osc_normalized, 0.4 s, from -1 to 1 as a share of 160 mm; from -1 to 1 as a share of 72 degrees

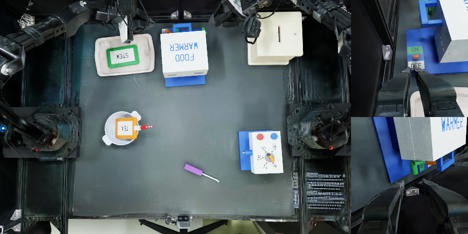R 351 -109 124, -23 70 -68, 9 71 70, 26. L 364 103 105, 8 -84 -54, -100 -7 -3, 0. Camera -9 5 871, 7 2 -100, -1 -100 -2

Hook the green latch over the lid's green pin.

[0.001, 0.000, -0.014, -0.002, 0.003, 0.001, 0.16, -0.003, 0.002, 0.001, -0.003, 0.000, -0.001, 1.00]
